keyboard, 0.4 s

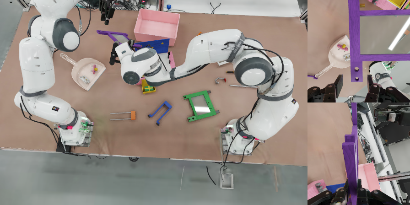R -137 787 613, -14 51 85, 32 -79 52, 13. L -273 729 735, -32 79 -52, 59 -26 -76, 44. Camera 1090, 1 95 32, 100 -1 0

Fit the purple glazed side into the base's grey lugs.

R> a9 f32 s35 i3 e10 j5 x12 L> d8 f11 s14 q4 l7
